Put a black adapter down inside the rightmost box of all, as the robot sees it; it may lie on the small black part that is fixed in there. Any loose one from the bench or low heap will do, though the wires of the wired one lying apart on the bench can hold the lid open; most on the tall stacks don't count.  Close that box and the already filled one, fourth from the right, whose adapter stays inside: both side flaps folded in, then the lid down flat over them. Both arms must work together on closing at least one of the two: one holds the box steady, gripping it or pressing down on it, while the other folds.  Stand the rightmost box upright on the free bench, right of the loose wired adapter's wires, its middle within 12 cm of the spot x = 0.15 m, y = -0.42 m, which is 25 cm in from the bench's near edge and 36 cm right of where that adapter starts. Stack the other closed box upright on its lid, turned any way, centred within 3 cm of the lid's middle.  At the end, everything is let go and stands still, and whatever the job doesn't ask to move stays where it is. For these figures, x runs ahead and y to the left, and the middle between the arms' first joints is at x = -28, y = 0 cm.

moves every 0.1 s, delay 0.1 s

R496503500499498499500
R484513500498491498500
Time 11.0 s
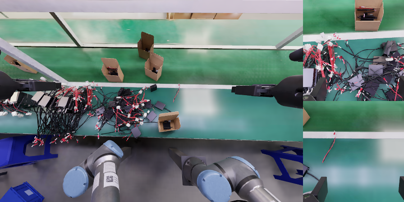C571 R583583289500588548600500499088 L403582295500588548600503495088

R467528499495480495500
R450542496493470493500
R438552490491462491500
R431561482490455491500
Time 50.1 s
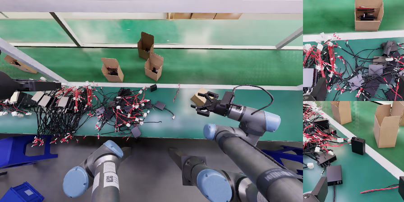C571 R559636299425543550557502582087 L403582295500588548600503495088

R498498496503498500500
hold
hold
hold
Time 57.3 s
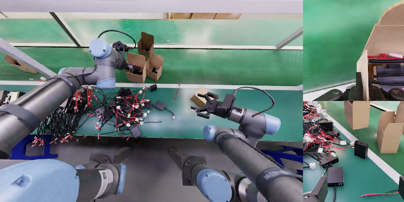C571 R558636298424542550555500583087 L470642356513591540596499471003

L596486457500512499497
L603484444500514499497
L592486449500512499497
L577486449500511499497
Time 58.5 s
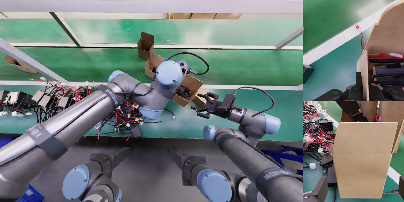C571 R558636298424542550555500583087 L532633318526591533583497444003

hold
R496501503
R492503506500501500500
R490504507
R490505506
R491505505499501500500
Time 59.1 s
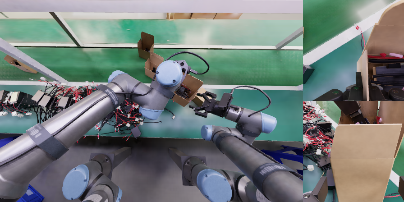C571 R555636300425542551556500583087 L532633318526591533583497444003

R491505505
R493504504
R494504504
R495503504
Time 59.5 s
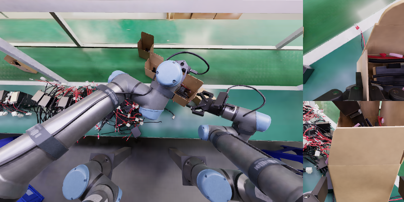C571 R552638302425542551557500582087 L532633318526591533583497444003

R495503504
R495502504
R495502503
R496502503
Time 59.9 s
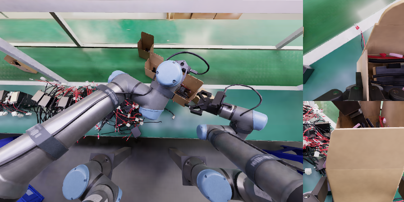C571 R550638303425542551557500582087 L532633318526591533583497444003

R497502502
R497502503
R497502503
R497502503
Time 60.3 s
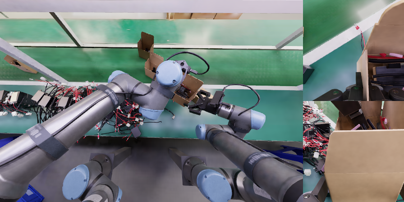C571 R549639304425542551557500582087 L532633318526591533583497444003

R497502502
R498501502
R498501502
R498501502
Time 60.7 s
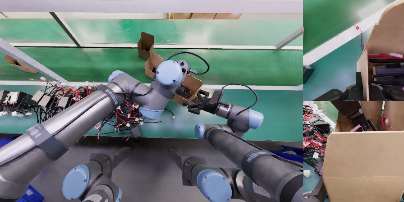C571 R549639304425542551557500582087 L532633318526591533583497444003

R497501502
R498502502
R498502502
R498502502
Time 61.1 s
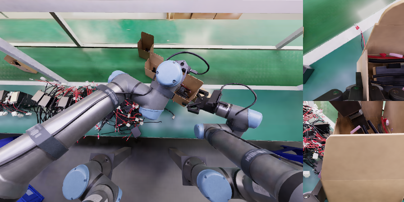C571 R548640305425542551557500582087 L532633318526591534583497444003

R497501502
R498501502
R498501501
R499501501500500500460
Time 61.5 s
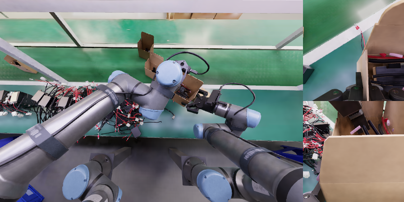C571 R547640305425542551557500582087 L532633318526591534583497444003

R499501500500500500460
R500501500500500500460
R500501500500500500460
R500501500500500500460
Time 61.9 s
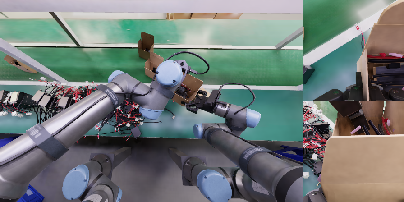C571 R547640305425542551557500582077 L532632318526591534583497445003

R500501500500500500460
hold
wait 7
L500500499500500500514
L500500499500500500513
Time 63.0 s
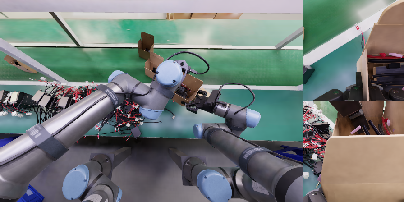C571 R547640305425542552557500582077 L532632318526591534583497445003

L500500499499500500513
R500501500500500500460
R500500500500500500460
R500500500500500500460 L499502500
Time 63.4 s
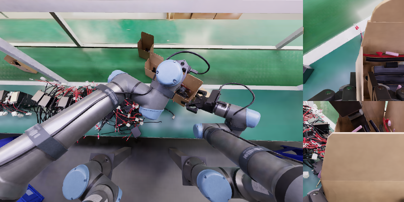C571 R547640305425542551557500582076 L532632318526591533583496444017

L499502500
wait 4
L500481500
L500461500
L497443495
L492442488
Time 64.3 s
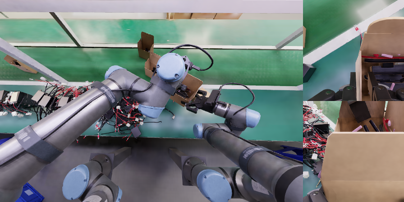C571 R547640305425542551557500582076 L531619316526591532583496445017

L496457483501500500483
L503472483501500500483
L506490489501500500485
L503493496
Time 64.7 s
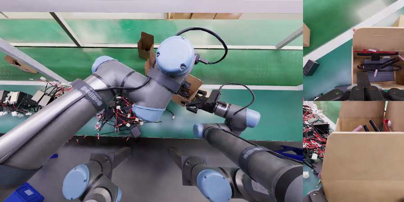C571 R547640305425542551557500582076 L531611311525591533583497445000

L500497500
L500497500
L500497500
L500498500
L500498500
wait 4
L501499500500501500500
L503500499500504501500
L506501497500509502500
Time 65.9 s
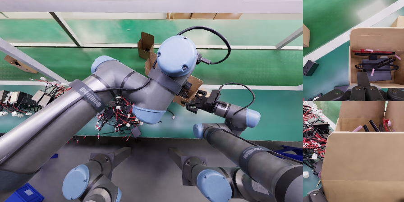C571 R547640305425542551557500582076 L531610311526591533582498442000

L509502495500514504500
L512503494500518505500
L515503493501522506500
L517504491501525506500
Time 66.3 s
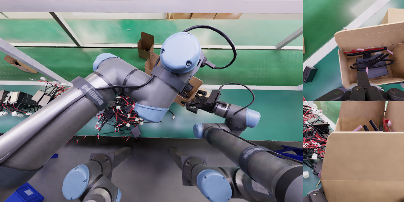C571 R547640305425542551557500582075 L535610309527592528569502427000

L518504489501528507500
L519504489501530507500
L520504488501531507500
L520504487501532506500
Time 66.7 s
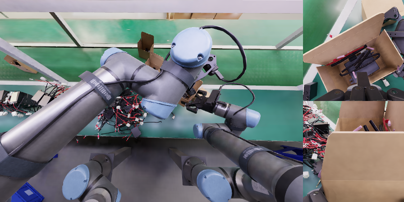C571 R547640305425542551557500582075 L542611305528594520537508407000

L520504486501533505500
L519504486502533504500
L519504486502533503500
L518503487502531503500
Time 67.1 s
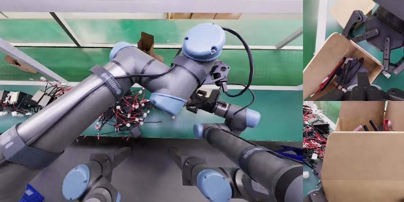C571 R547640305425542551557500582075 L548612300529595510496512401000

L518503487501530502500
L516502488501527502500
L514503488501525501500
L512502490501521500500
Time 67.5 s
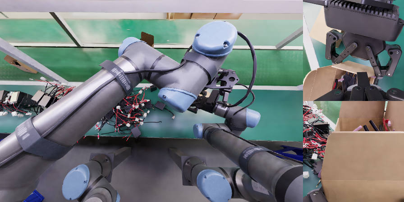C571 R547640305425542551557500582075 L554612296529596502461513409000

L510502491500517500500
L508501494500512500500
L505502496500508500500
L503502498500504500500
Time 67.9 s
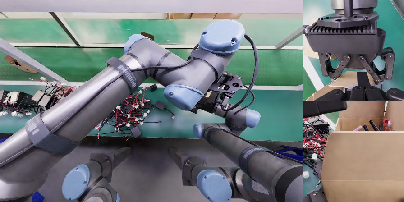C571 R547640305425542551557500582075 L557613293529596497446514417000

L501502499
hold
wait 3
L503506498
L505510497
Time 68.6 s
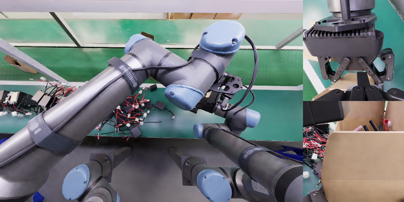C571 R547640305425542551557500582075 L557613293529596497445514418000

L504514498
L501516500
L500511500
L495506504
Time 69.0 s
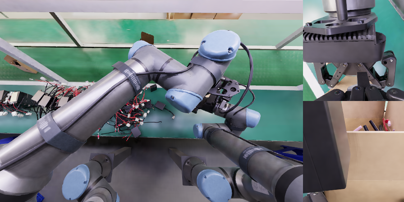C571 R547640305425542551557500582075 L558618292529596496444514418000

L490501507
L487501510
L487501509
L487504509
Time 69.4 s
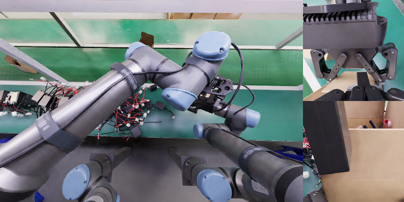C571 R547640305425542551557500582075 L554620295528596496444513418000

L488504507
L491506506
L493509505
L493512506
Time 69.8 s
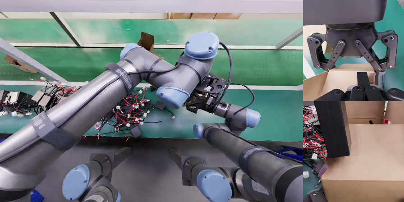C571 R547640305425542551557500582075 L551623297528596496444513418000

L495508504
L497508502
L499508501
L499506501
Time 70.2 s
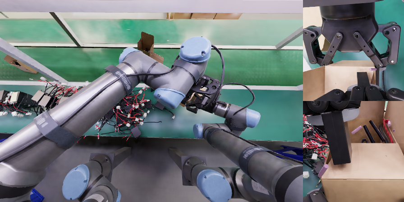C571 R547640305425542551557500582075 L549626298529596496444514418000

L500503501
L483489511
L467477522
L455465531
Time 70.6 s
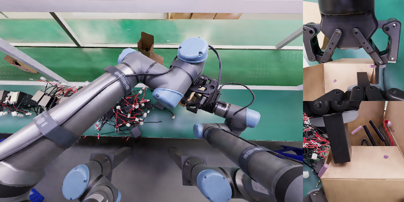C571 R547640305425542551557500582075 L542622303528596496444513418000

L456462530
L467475523
L478488515
L487498509
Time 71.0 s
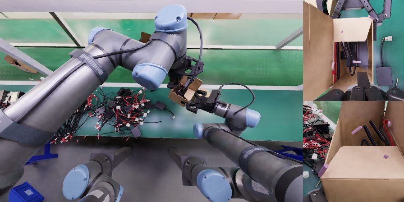C571 R547640305425542551557500582075 L531614311529596496444513418000

L486498509
L486499509
L489499507
L489500506
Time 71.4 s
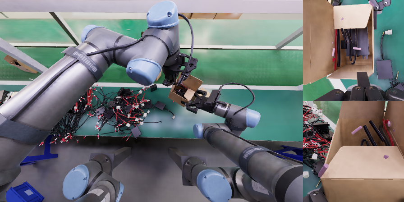C571 R547640305425542551557500582075 L527615314529596496444513418000

L489502507
L491507505
L496512502
L500515500
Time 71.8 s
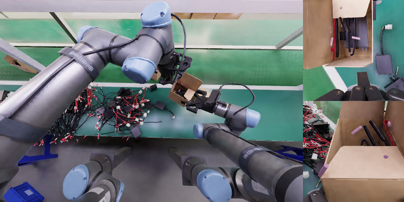C571 R547640305425542551557500582075 L524617315529596496444513418000

L505511497
L510507494
L513504492
L512505493
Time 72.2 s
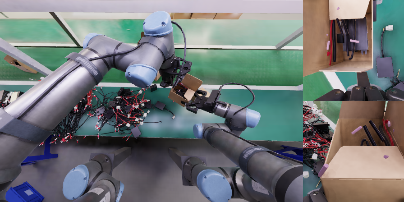C571 R547640305425542551557500582075 L526620314529596496444514418000

L512506492
L512507492
L513507492
L512508493
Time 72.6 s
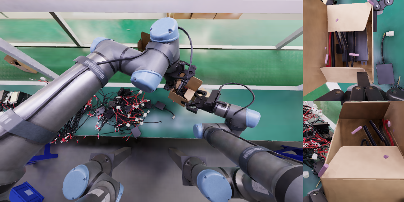C571 R547640305425542551557500582075 L531622311529596496445514418000

L512508493
L511508493
L512507492
L508504495
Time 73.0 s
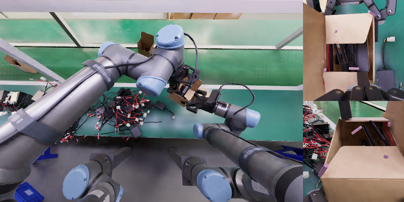C571 R547640305425542551557500582075 L535625308529596496444514418000

L505504497
L501505500
L501505500
L500503500
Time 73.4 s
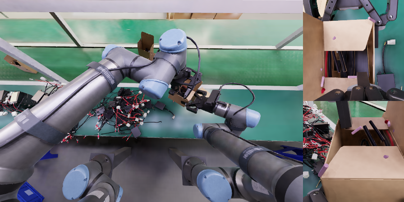C571 R547640305425542551557500582075 L536627307529596497445514418000

L501489501
L501476501
L502465502
L501464501
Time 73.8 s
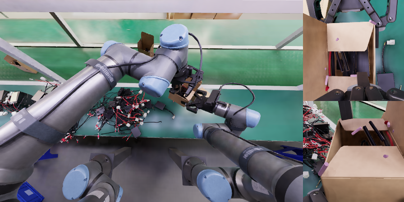C571 R547640305425542551557500582075 L536621308529596496444513418000

L510454504
L517445506
L516460505
L506485502
